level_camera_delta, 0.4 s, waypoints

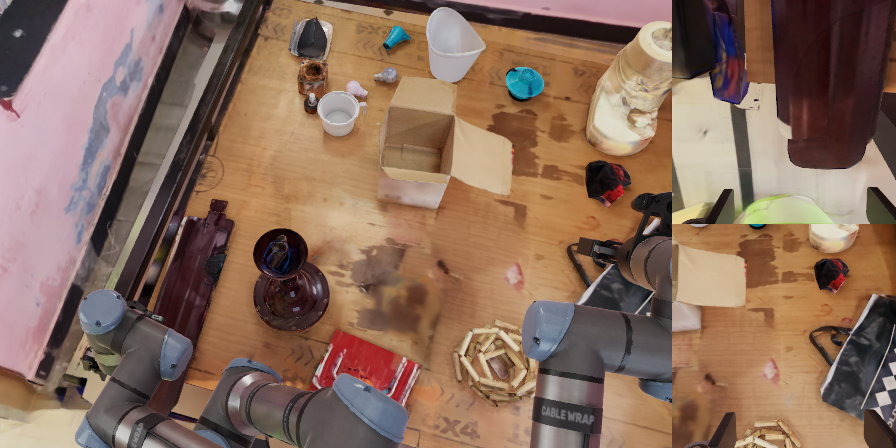R 463 890 372, 12 88 46, 97 0 -25, 87. L -436 1233 226, -15 97 -20, 97 11 -20, 87. Camera 1363, 0 90 43, 100 0 0

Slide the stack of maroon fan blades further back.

R500500499499500501501 L511558410476500491500
